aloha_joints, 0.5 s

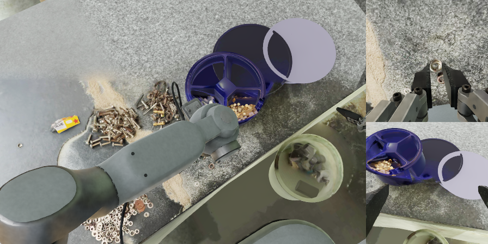R joints -115 79 73 135 18 -31 -41, 295 -331 245, 77 20 -60, 25 -97 0, 100. L joints -13 -74 86 -92 -156 6 -60, 363 -3 38, -1 0 -100, -2 -100 0, 14. Camera 217 141 1009, 25 -14 -96, -48 -88 0
[-0.219, -1.287, 1.501, -1.598, -2.716, 0.099, -1.052, 0.14, -2.013, 1.370, 1.275, 2.348, 0.316, -0.537, -0.711, 1.00]

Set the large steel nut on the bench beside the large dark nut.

[-0.093, -1.281, 1.377, -1.546, -2.614, 0.140, -1.127, 0.00, -2.013, 1.370, 1.275, 2.348, 0.316, -0.537, -0.711, 1.00]
